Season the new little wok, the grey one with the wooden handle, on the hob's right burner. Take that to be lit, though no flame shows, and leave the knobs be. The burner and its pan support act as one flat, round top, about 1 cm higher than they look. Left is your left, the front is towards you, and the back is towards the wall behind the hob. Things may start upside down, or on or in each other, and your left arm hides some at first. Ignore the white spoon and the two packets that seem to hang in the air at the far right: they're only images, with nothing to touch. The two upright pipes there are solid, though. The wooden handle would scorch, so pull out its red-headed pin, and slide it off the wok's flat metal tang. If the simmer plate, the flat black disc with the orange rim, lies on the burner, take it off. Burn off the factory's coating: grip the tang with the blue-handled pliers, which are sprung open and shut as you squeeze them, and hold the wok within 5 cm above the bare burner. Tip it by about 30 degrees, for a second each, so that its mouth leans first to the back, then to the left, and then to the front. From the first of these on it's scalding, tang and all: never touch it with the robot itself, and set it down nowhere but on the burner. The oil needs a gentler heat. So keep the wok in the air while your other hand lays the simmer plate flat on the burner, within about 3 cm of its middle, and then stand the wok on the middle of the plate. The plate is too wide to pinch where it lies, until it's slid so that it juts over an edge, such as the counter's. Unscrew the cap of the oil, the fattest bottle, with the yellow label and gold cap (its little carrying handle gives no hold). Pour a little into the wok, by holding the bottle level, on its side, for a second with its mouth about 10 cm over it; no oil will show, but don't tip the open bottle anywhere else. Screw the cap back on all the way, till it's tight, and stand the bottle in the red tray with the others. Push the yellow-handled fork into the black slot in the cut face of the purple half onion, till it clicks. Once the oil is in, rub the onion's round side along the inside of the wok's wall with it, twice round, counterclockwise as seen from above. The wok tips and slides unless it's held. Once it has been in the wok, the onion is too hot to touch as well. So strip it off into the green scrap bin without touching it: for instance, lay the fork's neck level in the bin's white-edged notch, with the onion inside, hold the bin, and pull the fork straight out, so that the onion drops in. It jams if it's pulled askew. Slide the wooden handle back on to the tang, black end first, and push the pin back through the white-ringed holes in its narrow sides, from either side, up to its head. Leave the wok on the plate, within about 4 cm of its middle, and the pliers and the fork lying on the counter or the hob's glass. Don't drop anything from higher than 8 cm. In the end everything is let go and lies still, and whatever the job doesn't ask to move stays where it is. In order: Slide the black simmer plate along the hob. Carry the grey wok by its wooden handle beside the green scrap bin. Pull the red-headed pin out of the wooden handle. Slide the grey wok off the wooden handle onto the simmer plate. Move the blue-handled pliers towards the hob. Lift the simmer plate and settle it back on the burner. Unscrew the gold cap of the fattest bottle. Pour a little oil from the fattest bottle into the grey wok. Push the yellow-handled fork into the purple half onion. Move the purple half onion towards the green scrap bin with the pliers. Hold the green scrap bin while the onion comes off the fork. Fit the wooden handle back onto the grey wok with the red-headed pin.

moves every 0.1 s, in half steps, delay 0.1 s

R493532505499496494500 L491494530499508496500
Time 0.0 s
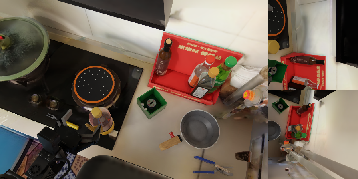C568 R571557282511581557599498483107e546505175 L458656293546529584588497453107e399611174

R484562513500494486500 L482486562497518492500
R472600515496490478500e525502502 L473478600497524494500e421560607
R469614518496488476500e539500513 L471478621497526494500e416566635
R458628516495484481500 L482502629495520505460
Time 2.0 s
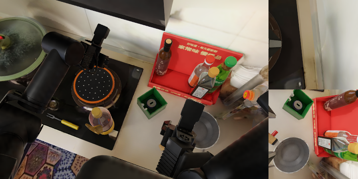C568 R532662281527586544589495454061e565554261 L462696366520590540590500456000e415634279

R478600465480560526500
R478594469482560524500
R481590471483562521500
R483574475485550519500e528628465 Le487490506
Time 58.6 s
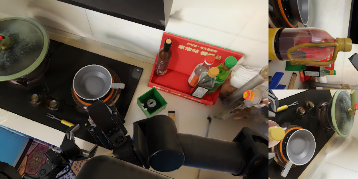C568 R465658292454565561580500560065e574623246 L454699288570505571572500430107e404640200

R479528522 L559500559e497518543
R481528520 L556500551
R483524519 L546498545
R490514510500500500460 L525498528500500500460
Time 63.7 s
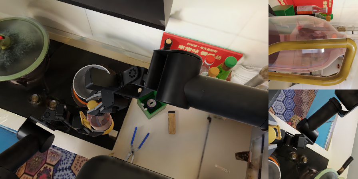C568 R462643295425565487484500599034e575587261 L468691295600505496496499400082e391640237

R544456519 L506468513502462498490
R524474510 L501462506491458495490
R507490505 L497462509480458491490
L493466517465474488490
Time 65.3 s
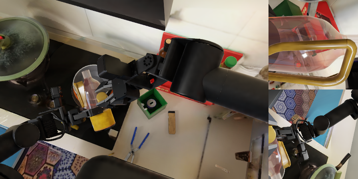C568 R469636298425565488484500599034e580583259 L467677305595500530511406466082e374624235

L500476502452500482490
L498480500459502485490
L498484502465502488490
L499488504483502495490
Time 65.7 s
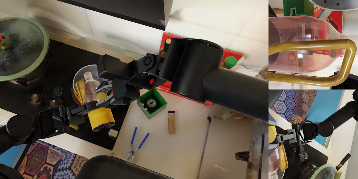C568 R469636298425565488484500599034e580583259 L467674305595500530500400499082e373622237

L502494500
hold
L502496500
L502496500
L502496498
L502496498
L502496498
L502496498
L502496498
L502496498
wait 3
L500506500519500505490
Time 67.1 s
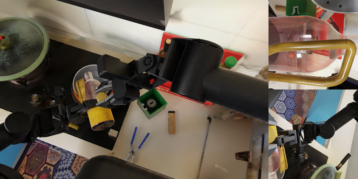C568 R469636298425565488484500599034e580583259 L467673305596500529499400504082e373621238

L500512500536500510490
L502514500545498512490
L502514500547498514490
L502514500549498516490
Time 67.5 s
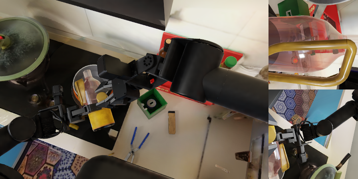C568 R469636298425565488484500599034e580583259 L467675305596500529507403477082e374623235

L502514502549498516490
L502510502549498514490
L499508504551498515490
L499506504551498515490
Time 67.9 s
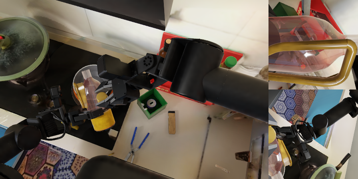C568 R469636298425565488484500599034e580583259 L467678305596501529518420443082e376626232

L499504504549498516490
Re502510498 L502506498551498515490
Re502512498 L503506495551498515490e528528475
L507512484549498514490
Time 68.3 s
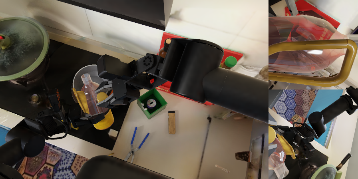C568 R469637298425565488484500599034e580583259 L467679305596502529526450418082e379630228

L507512481551496513490
L512514476551502513490
L518514476549506514490
L526506499536524506490
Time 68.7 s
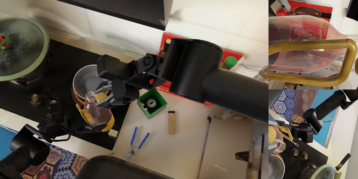C568 R469637298425565488484500599034e580584259 L469682300596503527527486405082e385635225

L532498521518540501490
R493490517 L532488543512540500490
R486482537 L528486544506534499490
R486494535 L517490529502518498490
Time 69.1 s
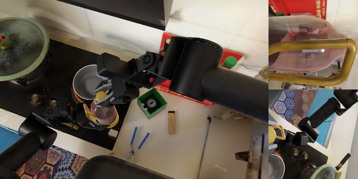C568 R468636300425565487484500599034e579584259 L474682301600503501501498400082e391640235

R491512520 L507494517
R497516505 L503498506
R498510500
L502498502
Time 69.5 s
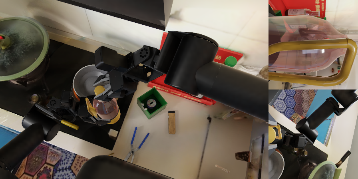C568 R467637304425565488484500599034e576585261 L476682304600502495495499400082e393641241

L502498502
L502498502
L502498502
L502498502
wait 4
R500512500
R502524498498500502490
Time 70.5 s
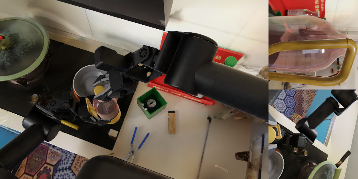C568 R466637304425565488484500599034e575585261 L476682304600502496496499400082e393641241

R502532498
R502532500
R504534501
R502530502
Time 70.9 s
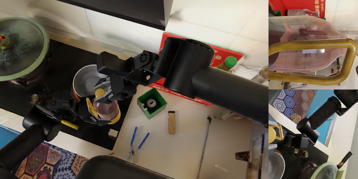C568 R466642303424564487483500599034e575588261 L476682304600502496496499400082e393641240

R500520502500518500490 L501500506502482500490
R501510504500536500490 L500500510502464500490
R501504496498548500490 L500498500500454500490
R501502496498554500490 L498498498498448500490
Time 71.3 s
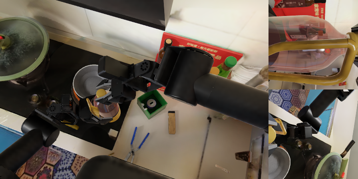C568 R467646305423564502502499600034e578591259 L476682307599502514514500401082e392641235

R501500494498554500490 L495500497498448498490
R499500494498554500490e510526488 L495502497498446498490
R499502496498554502490e502528489 L494502499500444498490
R501502496498554500490 L494502499498446498490
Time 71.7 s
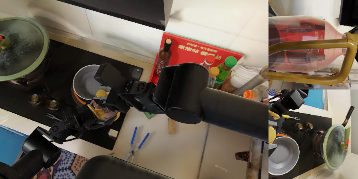C568 R467646306431564533542500591034e580597256 L475681309585502552552500415082e393640219

R502502498498556500490 L494502499498446498490
R500500498500556502490 L490498502500444500490
R497502496498544502490 L492500499500452498490
R497502494498534502490 L496500499498462498490
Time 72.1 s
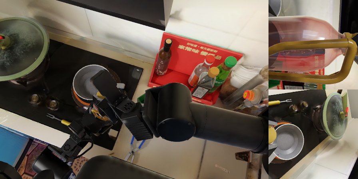C568 R468647306449564557574499567034e577605255 L473682310559502581581501441082e402642205

R498500498500520502490 L500498498500480498490e503500495
R497500496e496498503 L502496498e484498511
Re503490504 L504496497
L504496499
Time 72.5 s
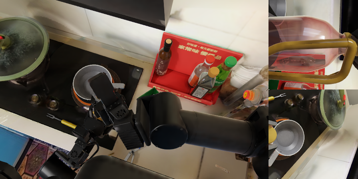C568 R467647306456564563582500557035e575609254 L472682310548502588588499452082e405642202

L504496499
L504496499
L504496497
L504498497
L504498499
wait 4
R500498500 L502502498
R500496500 L502508498
R500492500 L502512500e481500522
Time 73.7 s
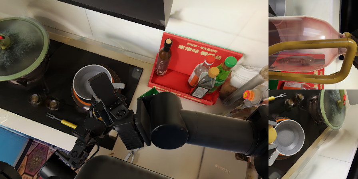C568 R468647306456564563582500557035e575608255 L472682310548501588588499452082e405642203

R498490500 L500514500e476500527
R498488502 L500512500498502502514
R496488503 L498512498496502503505
R496490503 L498512498
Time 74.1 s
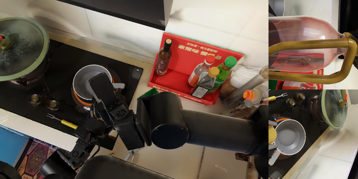C568 R468647305456565562582500557035e575608255 L473682310549500587587500451085e403642206

R497488509 L497512496
R499488508 L497512496
R499490508 L497512496
R499490508 L497512496498500502520
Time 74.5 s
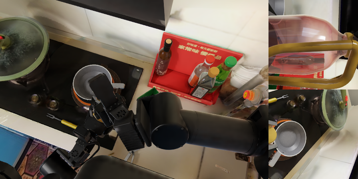C568 R468647305456565562582501558035e575608255 L473682310549500587587500451087e402642206

R499490508 L497512496498500502520
R499490508 L497512496496500503516
R499490508 L497512494496500501505
R499490506 L497512494
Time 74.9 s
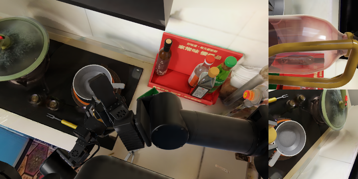C568 R468647305456565562582500558035e575608255 L473682311549500587587500451107e402642206

R499492506 L497514494
R499494504 L497514496
R499496504 L483512471
R501496504 L470508446
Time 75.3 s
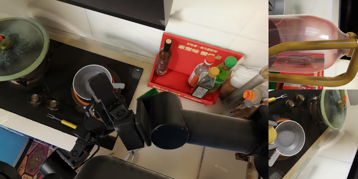C568 R468646305456564562582500558035e575608255 L472682310549500587587499451107e402642206

R501496504 L461512428
R501496504 L458512424
R526492520500512500490 L456514437486508513500
R553486533500522500490 L456518449474516523500e410422487
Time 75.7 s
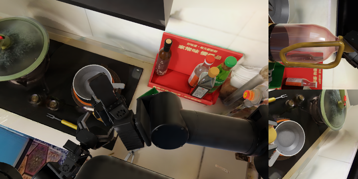C568 R468646306456564563582501557035e575608255 L466682298550502587587499450107e396635200

R575484546500532500490 L459510473462526535500e380400519
R579484545500534500490 L465512486453534543500
R579484545500534502490e529486489 L467502496451538545500
R581484547500536502490e527482491 L467504498451540545500
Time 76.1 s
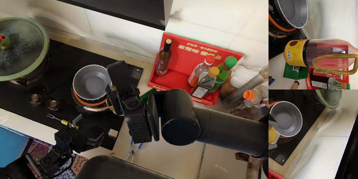C568 R482643315471564571593501537035e580607252 L458686294559539571576502435107e376618206

R584484548502536498490 L469502499453540545500
R584484548500536498490 L468502502453538545500
R584484548500534500490 L467500506453538545500
R586486550500534502490 L466498514455540544500
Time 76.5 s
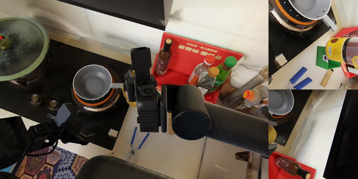C568 R499640324490564576599500513035e584605251 L451688292555577532557494418107e364601230

R586494548500534500490e518478497 L471496519459540542500
R550500530500520500490e511478502 L476496525479524528500
R552500529502518498490 L452500529485520531500
R534500518500512500490 L475506506480516524500
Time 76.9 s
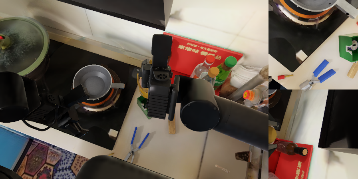C568 R512639332504564577600501494035e586603250 L448687294540591501541482411107e368584266

R552504527500518498490 L459512509472534537500
R561504536500522500490 L461514499459542542500e636444628
R579510545500526500490e508480501 L456514506465552545500e645464610
R579514545500526500490e509478503 L463514507470560540500
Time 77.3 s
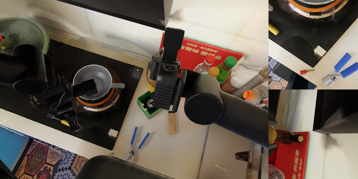C568 R522640337514564575598501481035e587602249 L441688295515595473526470408107e389567290

R579516543502524498490 L462514503483570529460
R577518543502524498490 L467512508494574521460
R574522542500524498490 L471510499503576508460
R574526542500522500490e495490507 L478510500511578496464
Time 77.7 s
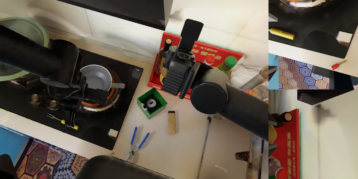C568 R537643346527564572593501464035e588600250 L435690297482592466484463408074e410563302

R555536533500516500490e493494507 L481508495516574487478
R543544525500512498490 L484506499521572482488
R521554515500506498490 L484504499521570480500e486476488
R509564506 L483504497521570478500e490478490
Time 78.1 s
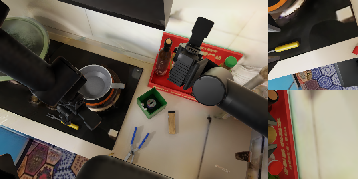C568 R547650352534564569589502455035e586601251 L433692298481598491434480427047e414558302

R502556502 L485508497517570479500
R502542500 L481508495514572485500
R502528502 L481508497510574490500
R502526502e495500505 L483512493506576497500
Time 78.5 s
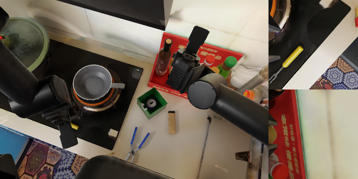C568 R548660353535564569589501454035e584605251 L432693298498599510404501471046e417555301

R502526500e495500505 L483516493499578504500
R502522502 L485516495494578511500e573512511
R503510504502500500531 L487516498491576520500e570512508
R502506500500500500531 L492518499490574524500
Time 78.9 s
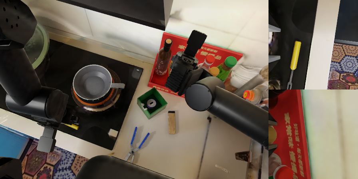C568 R548664353534564569589501454036e583605251 L430696297500600508404498526046e432555303

R502506498498500498528 L500520498485574529500
R501508496498500498510 L502520498484572535500e587526497
R495494483 L506520499484572537500e572532493
R490480467 L510520498484568535500
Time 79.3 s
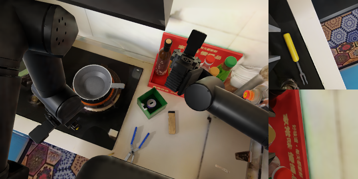C568 R547663353535563569589502454065e583605251 L428698296479598502432484572046e449560303

R485468460 L511522496484570535500
R484466458 L511522494482570536500e519562505
R485470462 L513524492482568534500e505576507
R488478468e514476500 L516528489482566534500
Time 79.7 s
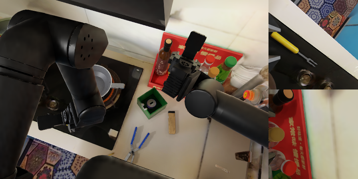C568 R544656346535563569589502454065e586603250 L428701296455589508481482597046e459570303

R495490483e509478503 L513528483482562534500
R503500493 L513528483481562532500e507608493
R505508495 L511524482484548525500e497590492
R505512493 L508522476487530517500
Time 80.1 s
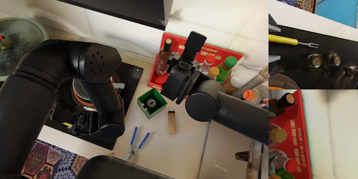C568 R542653343534563570589502454065e588600250 L429704296440577523529494596046e461586302

R503510495 L503516485493514507500
R505510495 L503508493e496516499
R505510495 L504504499e490508502
R505510495 L502506498
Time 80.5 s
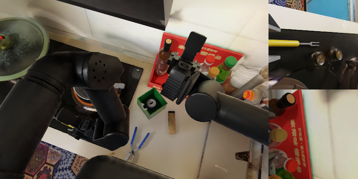C568 R542653343534563570589502454065e588600250 L430705294438574526539500592046e461593301

R503510495 L502506498
R503510495 L500504498
R504508497
R504508497
